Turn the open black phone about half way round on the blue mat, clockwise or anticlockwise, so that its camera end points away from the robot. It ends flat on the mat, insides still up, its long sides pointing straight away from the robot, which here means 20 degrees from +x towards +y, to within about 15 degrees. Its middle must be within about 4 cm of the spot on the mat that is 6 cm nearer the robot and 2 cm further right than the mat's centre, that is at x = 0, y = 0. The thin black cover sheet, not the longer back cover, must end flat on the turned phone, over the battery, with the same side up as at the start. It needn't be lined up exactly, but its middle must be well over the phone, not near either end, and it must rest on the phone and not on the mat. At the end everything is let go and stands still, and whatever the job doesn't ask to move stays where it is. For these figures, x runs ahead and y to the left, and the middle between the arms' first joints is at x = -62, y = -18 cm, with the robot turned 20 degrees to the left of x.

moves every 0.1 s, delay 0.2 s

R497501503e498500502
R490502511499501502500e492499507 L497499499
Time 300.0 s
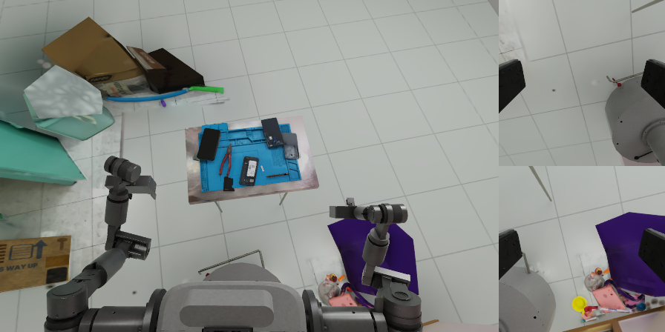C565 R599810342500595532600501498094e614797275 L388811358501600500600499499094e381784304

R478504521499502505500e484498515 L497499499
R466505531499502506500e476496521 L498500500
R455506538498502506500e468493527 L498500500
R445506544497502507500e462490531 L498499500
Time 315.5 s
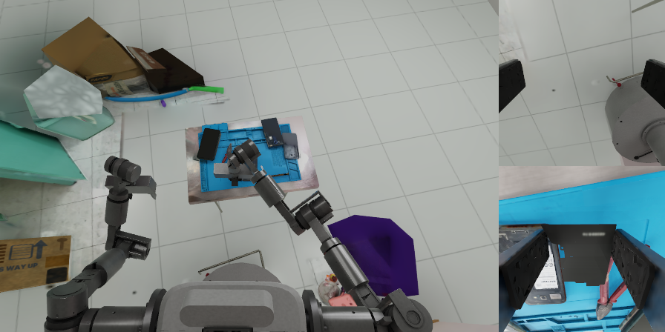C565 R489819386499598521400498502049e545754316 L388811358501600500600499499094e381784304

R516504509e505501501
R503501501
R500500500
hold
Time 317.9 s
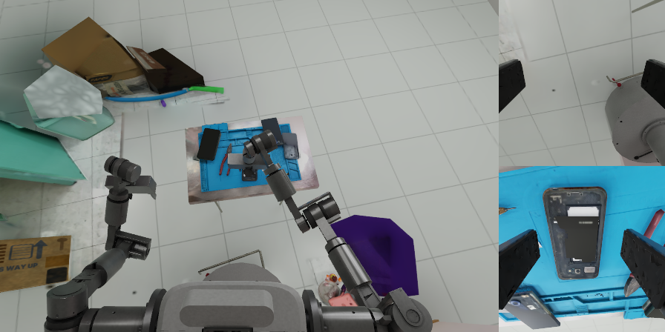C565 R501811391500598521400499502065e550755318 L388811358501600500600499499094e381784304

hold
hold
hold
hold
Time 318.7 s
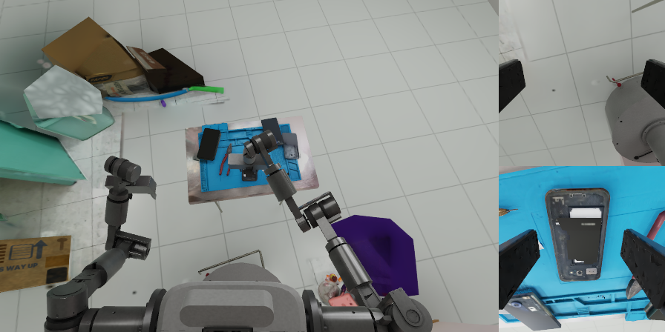C565 R501812391500598520400499502065e550755318 L388811358501600500600499499094e381784304

hold
hold
hold
hold
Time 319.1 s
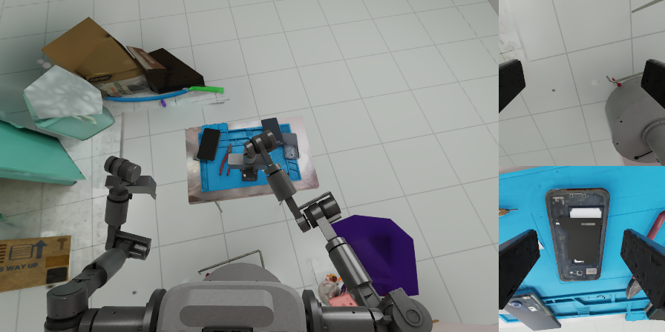C565 R501812391500598520400499502065e550755318 L388811358501600500600499499094e381784304

done
